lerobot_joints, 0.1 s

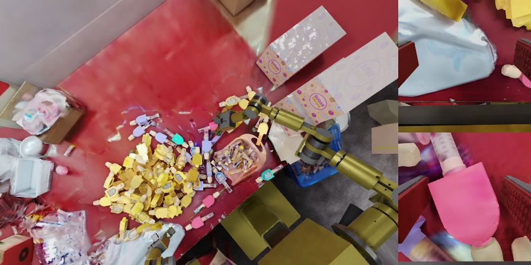R joints -29 97 -140 17 -120 54 -32, 679 -128 23, 24 37 -90, 72 -69 -9, 64. L joints -121 -83 108 -117 -24 143 -33, 406 441 127, 0 1 -100, 2 -100 -1, 83. Camera 603 42 1304, 8 -6 -100, -64 -77 0
{"right_j1.pos": -28.7, "right_j2.pos": 97.4, "right_j3.pos": -140.1, "right_j4.pos": 17.0, "right_j5.pos": -120.4, "right_j6.pos": 54.0, "right_j7.pos": -32.4, "right_grip.pos": 78, "left_j1.pos": -121.1, "left_j2.pos": -83.0, "left_j3.pos": 107.6, "left_j4.pos": -116.8, "left_j5.pos": -24.3, "left_j6.pos": 143.1, "left_j7.pos": -32.6, "left_grip.pos": 100}

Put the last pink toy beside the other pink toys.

{"right_j1.pos": -28.5, "right_j2.pos": 97.6, "right_j3.pos": -139.7, "right_j4.pos": 16.0, "right_j5.pos": -120.1, "right_j6.pos": 53.9, "right_j7.pos": -33.7, "right_grip.pos": 45, "left_j1.pos": -121.1, "left_j2.pos": -83.0, "left_j3.pos": 107.6, "left_j4.pos": -116.8, "left_j5.pos": -24.3, "left_j6.pos": 143.1, "left_j7.pos": -32.6, "left_grip.pos": 100}
